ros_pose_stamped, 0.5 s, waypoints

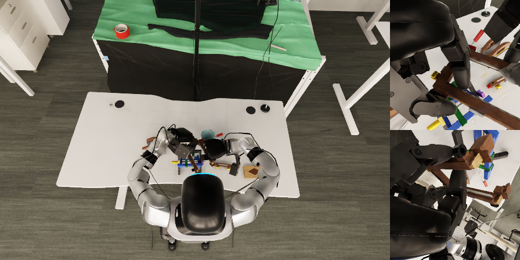R 279 -48 178, 32 30 -90, -45 88 13, 16, tips 4 72 129, 2 96 125, -44 44 62. L 288 45 185, -33 -8 -94, -47 88 9, 23, tips 17 -66 129, 16 -93 132, -33 -36 59. Camera -133 37 1129, 50 -3 -87, -1 -100 2
right_pose: {position: {x: 0.2789, y: -0.0476, z: 0.1778}, orientation: {x: -0.215, y: 0.951, z: 0.114, w: 0.193}}
right_gripper: {position: 0.0156}
right_thumb: {thumb_x: 0.0041, thumb_y: 0.0721, thumb_z: 0.1291}
right_index: {index_x: 0.0024, index_y: 0.0961, index_z: 0.1248}
right_middle: {middle_x: -0.0436, middle_y: 0.0445, middle_z: 0.0621}
left_pose: {position: {x: 0.2876, y: 0.0455, z: 0.1851}, orientation: {x: 0.245, y: -0.954, z: -0.003, w: 0.171}}
left_gripper: {position: 0.0228}
left_thumb: {thumb_x: 0.0166, thumb_y: -0.0656, thumb_z: 0.1294}
left_index: {index_x: 0.0161, index_y: -0.0929, index_z: 0.1318}
left_middle: {middle_x: -0.0328, middle_y: -0.0365, middle_z: 0.0590}

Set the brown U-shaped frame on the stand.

right_pose: {position: {x: 0.2789, y: -0.0476, z: 0.1776}, orientation: {x: -0.215, y: 0.951, z: 0.112, w: 0.193}}
right_gripper: {position: 0.0000}
right_thumb: {thumb_x: 0.0041, thumb_y: 0.0722, thumb_z: 0.1291}
left_pose: {position: {x: 0.2848, y: 0.0437, z: 0.1786}, orientation: {x: 0.244, y: -0.955, z: -0.003, w: 0.170}}
left_gripper: {position: 0.0298}
left_thumb: {thumb_x: 0.0167, thumb_y: -0.0663, thumb_z: 0.1292}
left_index: {index_x: 0.0160, index_y: -0.0931, index_z: 0.1319}
